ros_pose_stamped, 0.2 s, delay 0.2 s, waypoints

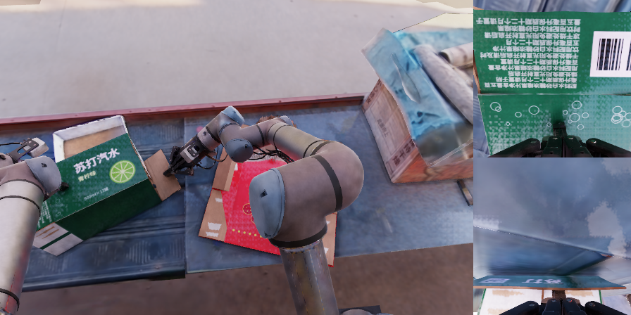R 544 223 40, -37 79 -49, -91 -42 0, 0. L 450 490 194, 15 -32 -94, 91 42 0, 1. Camera 60 25 995, 48 -4 -87, -8 -100 0
right_pose: {position: {x: 0.5436, y: 0.2230, z: 0.0402}, orientation: {x: -0.728, y: 0.464, z: 0.426, w: 0.271}}
right_gripper: {position: 0.0004}
left_pose: {position: {x: 0.4501, y: 0.4905, z: 0.1939}, orientation: {x: 0.529, y: 0.829, z: -0.095, w: 0.152}}
left_gripper: {position: 0.0006}

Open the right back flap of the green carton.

right_pose: {position: {x: 0.5443, y: 0.2197, z: 0.0275}, orientation: {x: -0.744, y: 0.474, z: 0.398, w: 0.252}}
left_pose: {position: {x: 0.4499, y: 0.4902, z: 0.1945}, orientation: {x: 0.534, y: 0.826, z: -0.099, w: 0.150}}
left_gripper: {position: 0.0000}
